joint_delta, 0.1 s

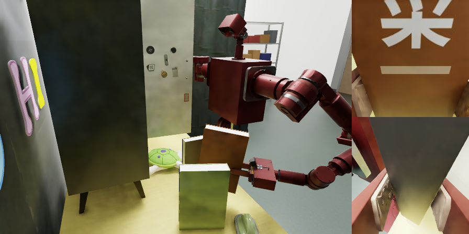R joints -2 34 32 -111 152 80 -51, 207 -212 533, -41 79 -45, 89 46 0, 27. L joints 135 72 -93 -112 -138 40 128, 209 334 197, 80 -60 2, -60 -80 2, 42. Camera 680 926 677, -32 -88 -34, -94 34 0

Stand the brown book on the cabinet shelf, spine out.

R500500500500500500500473 L470323461502463594396458
